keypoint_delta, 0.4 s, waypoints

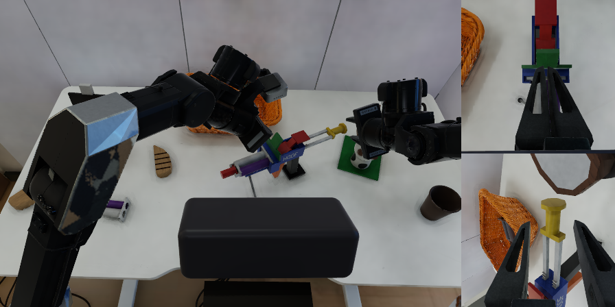R 280 544 472, -14 69 71, 29 71 -64, 39. L 74 490 416, 63 72 31, 42 2 -91, 5. Camera 694, 0 80 59, 100 0 0

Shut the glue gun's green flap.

R500500500499496503501503497 L539517515500498502504499494
